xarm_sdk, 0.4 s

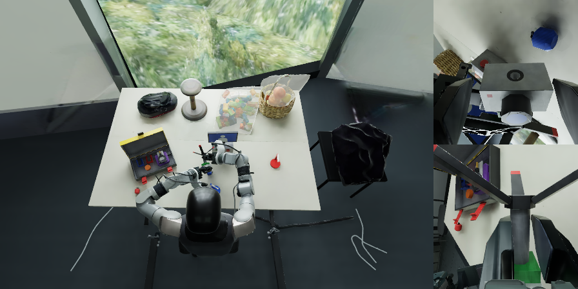R 367 33 98, 31 78 -54, 27 -62 -74, 16. L 297 24 88, 50 -56 -66, 1 76 -65, 67. Camera -144 -41 1193, 47 1 -88, 1 -100 0
right.set_servo_cartesian([366.9, 33.5, 97.7, -126.0, -23.8, -5.3])
right.set_gripper_position(162)
left.set_servo_cartesian([296.7, 24.1, 88.2, -135.5, 22.6, -160.0])
left.set_gripper_position(690)

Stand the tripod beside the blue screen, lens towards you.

right.set_gripper_position(0)
left.set_servo_cartesian([298.8, 25.1, 87.1, -135.9, 23.0, -160.0])
left.set_gripper_position(691)
